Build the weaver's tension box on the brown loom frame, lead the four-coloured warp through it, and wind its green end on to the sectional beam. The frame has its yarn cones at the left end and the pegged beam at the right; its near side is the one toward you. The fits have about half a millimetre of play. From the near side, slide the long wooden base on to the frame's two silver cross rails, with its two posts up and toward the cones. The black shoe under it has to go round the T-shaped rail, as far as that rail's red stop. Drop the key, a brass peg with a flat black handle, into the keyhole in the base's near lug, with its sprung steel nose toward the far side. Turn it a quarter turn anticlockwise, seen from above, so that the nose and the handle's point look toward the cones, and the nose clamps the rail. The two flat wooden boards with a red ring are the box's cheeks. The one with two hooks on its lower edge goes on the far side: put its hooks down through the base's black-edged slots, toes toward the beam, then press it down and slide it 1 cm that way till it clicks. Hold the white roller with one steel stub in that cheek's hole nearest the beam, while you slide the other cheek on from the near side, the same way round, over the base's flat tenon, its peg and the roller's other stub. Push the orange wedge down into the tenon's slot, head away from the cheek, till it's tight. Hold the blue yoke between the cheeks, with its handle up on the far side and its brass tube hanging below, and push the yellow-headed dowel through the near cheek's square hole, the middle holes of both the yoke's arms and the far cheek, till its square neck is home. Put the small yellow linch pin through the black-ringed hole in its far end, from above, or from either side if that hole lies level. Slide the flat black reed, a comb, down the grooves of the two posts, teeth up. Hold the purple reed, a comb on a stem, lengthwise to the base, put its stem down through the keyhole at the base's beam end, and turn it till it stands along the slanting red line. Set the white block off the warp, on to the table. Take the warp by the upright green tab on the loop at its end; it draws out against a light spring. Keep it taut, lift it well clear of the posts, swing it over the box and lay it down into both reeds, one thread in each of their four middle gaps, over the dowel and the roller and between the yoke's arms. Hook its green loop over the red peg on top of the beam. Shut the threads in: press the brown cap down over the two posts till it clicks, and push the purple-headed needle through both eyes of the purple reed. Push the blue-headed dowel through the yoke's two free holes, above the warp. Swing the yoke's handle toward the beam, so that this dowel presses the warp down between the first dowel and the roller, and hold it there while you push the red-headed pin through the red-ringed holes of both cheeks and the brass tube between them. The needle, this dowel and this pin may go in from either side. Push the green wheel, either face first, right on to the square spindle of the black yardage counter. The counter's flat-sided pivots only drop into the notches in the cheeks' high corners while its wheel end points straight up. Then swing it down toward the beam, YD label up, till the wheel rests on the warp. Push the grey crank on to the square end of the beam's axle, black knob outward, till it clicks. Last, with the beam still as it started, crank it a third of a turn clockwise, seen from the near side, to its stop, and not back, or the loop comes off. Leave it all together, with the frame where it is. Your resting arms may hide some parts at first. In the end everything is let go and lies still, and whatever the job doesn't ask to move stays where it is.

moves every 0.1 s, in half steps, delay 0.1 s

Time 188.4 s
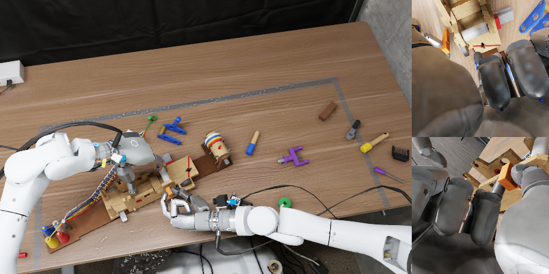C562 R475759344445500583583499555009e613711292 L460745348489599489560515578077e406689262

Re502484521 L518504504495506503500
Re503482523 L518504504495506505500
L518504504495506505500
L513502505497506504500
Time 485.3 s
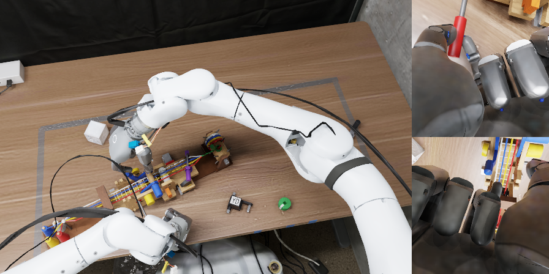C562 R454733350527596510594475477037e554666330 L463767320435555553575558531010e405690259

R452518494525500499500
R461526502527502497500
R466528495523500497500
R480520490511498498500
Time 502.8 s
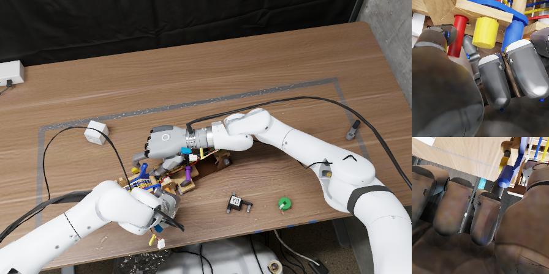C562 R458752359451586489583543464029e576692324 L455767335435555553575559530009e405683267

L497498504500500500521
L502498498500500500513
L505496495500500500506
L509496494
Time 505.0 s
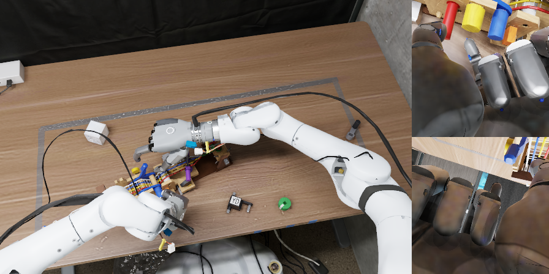C562 R464742360450586489583543464055e585689324 L464760331434556550575554538027e405684267

R558468508 L549482488509484487520
R565474509 L559482492509482487520
R571480510 L569482492509482486509
R545488507 L544490493504492491500
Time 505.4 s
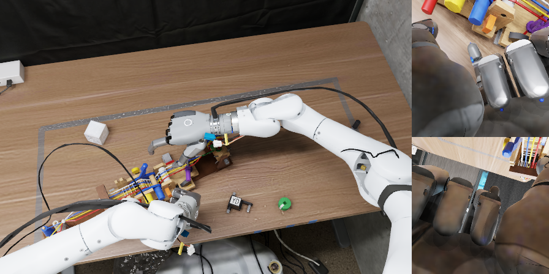C562 R477736361451586489583543464057e596686323 L474757329433559545574545551045e407688267

R544490507500506502500 L546492497504492493500e514510519
R556490505500512502500 L558488504508486489500e527518530
R572494508500516502500 L575486503509486487500
R575498505500520502500 L575492501506486489500
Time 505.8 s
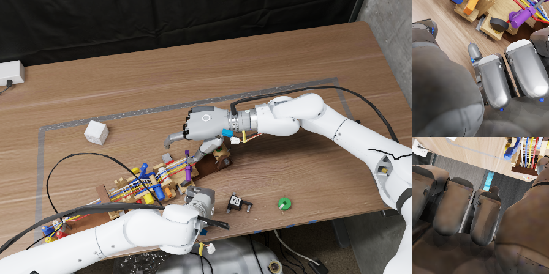C562 R488733364449586493580544459057e607684319 L485754330433561542571537559046e413693271

R575498503499522504500 L577496503507484487500
R575498501499524504500 L575498503507484487500
R573500501499524504500 L575500503507484487500e539488559
R573500501499524504500 L572500508506486489500
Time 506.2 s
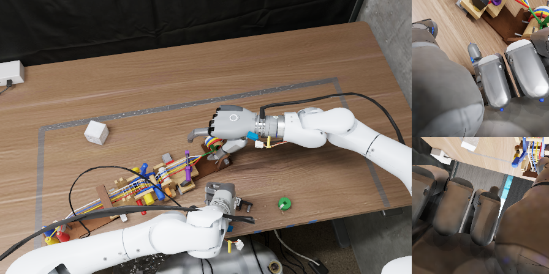C562 R502731366445584502570547446057e623682309 L501754331435566537566527570046e421696279

R575502501497524504500 L567500512508488491500
R545504499498514502500 L537500510507492497500
R545504499500512500500 L535504509507492497500e537454559
R559498502499518504500 L548506516508486491500
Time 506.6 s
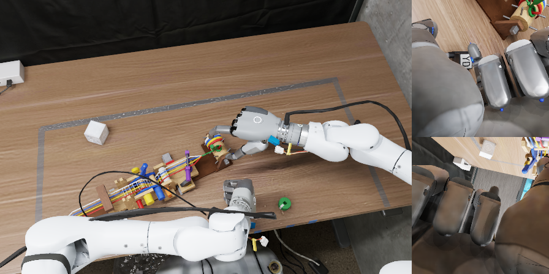C562 R513730366444582509562548438057e632678299 L511754333436568534561520576046e430689293

R578500508499524504500e543474441 L562508517510484490500
R547508499498514500500e526490460 L535506509505490495500e555452552
R546506497498514500500 L524510511507492497500
R559500502499520504500 L529514518510486492500
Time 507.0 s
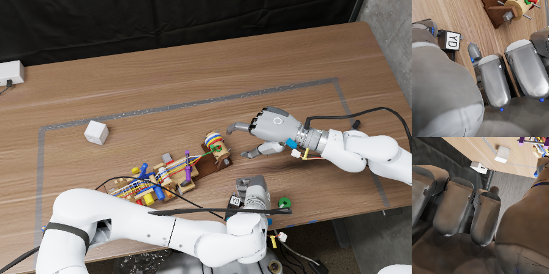C562 R524729368444581516552549430057e639673291 L521755335437571532555512583046e442682302

R576502505500524502500 L540520514508484489500
R547508499498514500500 L523514509505490495500e554470527
R544506497498514502500 L511518508507488495500e540484516
R551500500497518504500 L505520513510486492500
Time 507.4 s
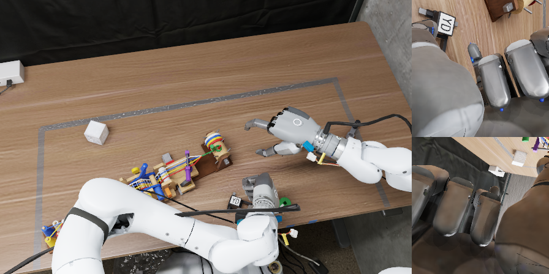C562 R534728369444580523542551425057e642669284 L527758337440574529547503588046e451680306

R565500503497522504500e515514427 L502526509506486491500
R569504502498524502500e514508429 L501524504504488493500
R555504499498518502500e513514437 L500514500502494498500e527490508
R553504499498518502500e512510443 L496514501502498500500e519488508
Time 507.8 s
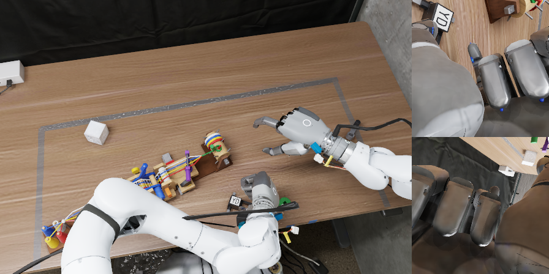C562 R541727370445579528535552422057e644671277 L528762338441576527540498592046e455681306

R547504499498516502500 L493516507
R535506499496512499500 L489518506
R523506498498508500500e505540456 L491516502500498500500
R519504498498506502500e501558453 L491516502
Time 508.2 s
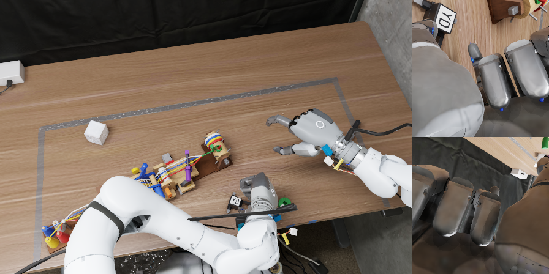C562 R548727371448579531529551419057e645673270 L527765339441576528540497592046e457680307

R516496501499508504500 L491514502500496498500e506498501
R517492506502508502500 L491514502e506496501
R516500501500506502500e496538469 L493512505
R511504498e495534474 L495506503
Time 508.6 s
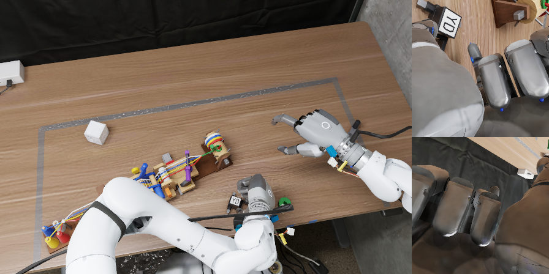C562 R551727371448579533524551417057e645680264 L526768340442577527538496592046e458681307

R504498501 L496502501
R501496504
hold
hold
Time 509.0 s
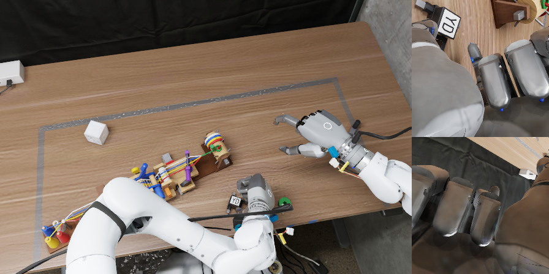C562 R551726371447578534523551417057e645683262 L526768340442577527538496592046e458681307

R500504498
R500504498
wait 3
L496514501500500500495
L491526502502500500495
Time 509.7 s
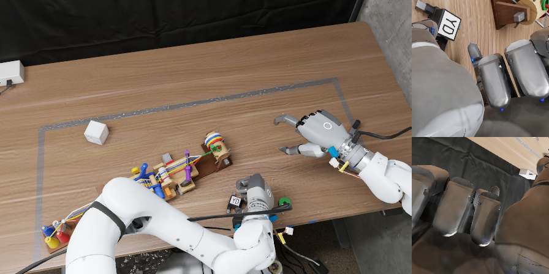C562 R551727371447578534523551417057e645683262 L526768340442577527538496592046e457681306

L488530500
L494518499
L496512501
L495512505
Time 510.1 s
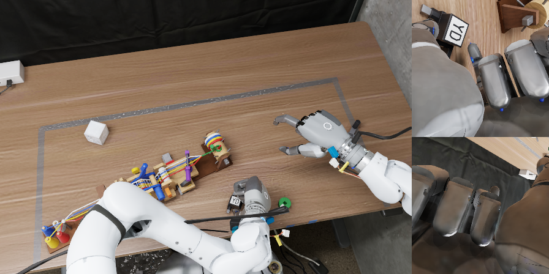C562 R551727371447578534523551417057e645683262 L524772340442576528538496592044e457684305

L491516502
L491516502
L496512501
L496508501500498502491
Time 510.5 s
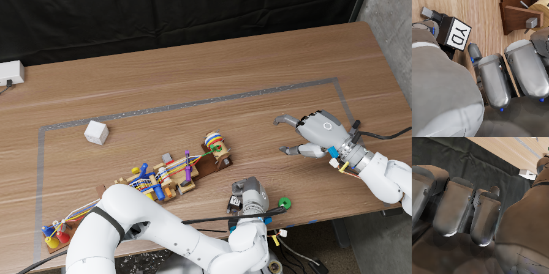C562 R551727371447578534523551417057e645683262 L523775341442576528538496592044e456685305

L496508501500498502491
L498508500
L500506498
L502502498500502500467
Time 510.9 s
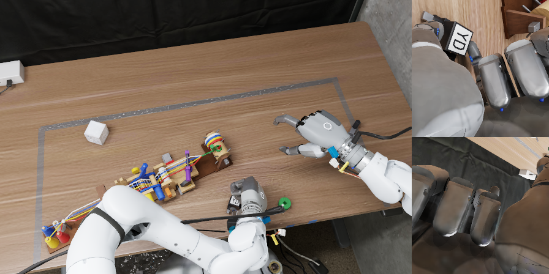C562 R551727371447578534523551417057e645683262 L522776341441576527537496593034e456686304

L502502500500502500467
L500500500500500500478
L500500500500500500478
L500500500500500500478
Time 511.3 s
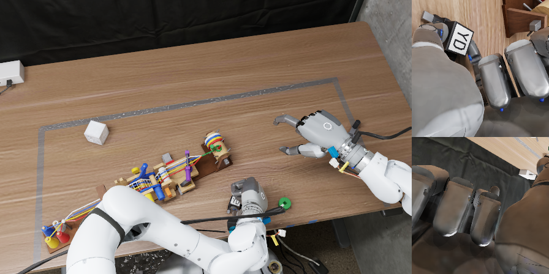C562 R551727371447578534523551417057e645683261 L522776341441576527538496593026e456684305

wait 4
R508522483493496494500 L500472500
R517542467486492491500 L500442500
R525548458484492491500e500508478 L482430507
R527546459486492491500e499514473 L463432511
R526542462487494491500 L449440508
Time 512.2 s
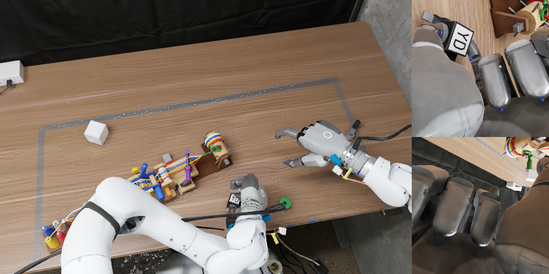C562 R555737362451585521531540414057e645682259 L518766341441576527538497593026e452678307

R528542463486494491500 L449444508
R527544457484492491500 L447444508
R527546457484492489500e500504488 L443444509
R517528475491496494500e497514487 L464464507
